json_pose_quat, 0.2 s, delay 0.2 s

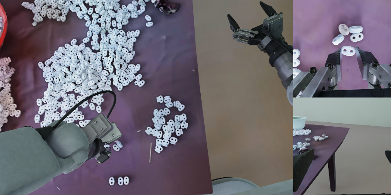R 546 -190 156, 95 18 -24, 19 -98 1, 100. L 272 271 35, 8 -16 -98, -92 -40 -1, 21. Camera 135 184 965, 26 -6 -96, -22 -97 0
{"right": {"position": [0.546, -0.190, 0.156], "rotation": [0.054, -0.784, -0.076, -0.613], "gripper": 0.100}, "left": {"position": [0.272, 0.271, 0.035], "rotation": [0.045, 0.834, -0.545, 0.075], "gripper": 0.021}}

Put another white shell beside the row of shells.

{"left": {"position": [0.209, 0.290, 0.044], "rotation": [0.057, 0.763, -0.640, 0.068], "gripper": 0.006}}
